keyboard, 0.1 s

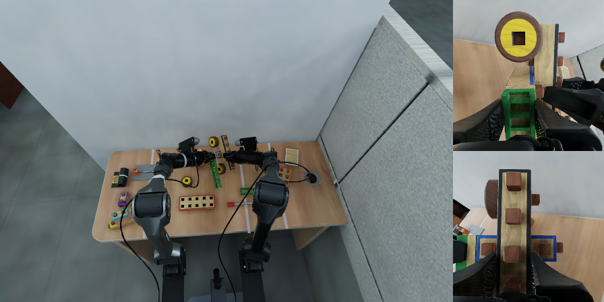R 13 898 585, -73 51 45, 68 54 50, 31. L -68 886 564, 69 55 46, 68 -71 -18, 31. Camera 1026, 0 83 56, 100 0 0

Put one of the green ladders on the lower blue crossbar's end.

R> d6 f4 w3 e1 l1 x31 L> a2 r2 w1 x31
